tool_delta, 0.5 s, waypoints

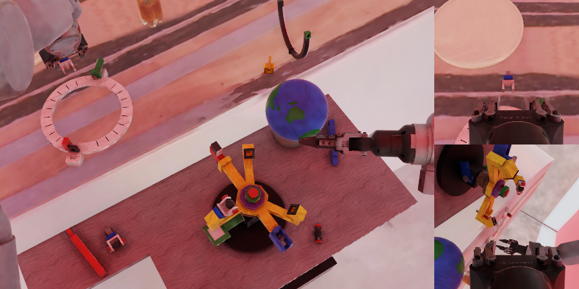R 164 761 398, -98 15 11, -19 -85 -50, 62. L -326 814 624, -20 90 37, 86 -2 51, 47. Camera 882, 0 89 46, 100 0 0

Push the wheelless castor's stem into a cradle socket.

R500500500500500500501 L514494507500501500501
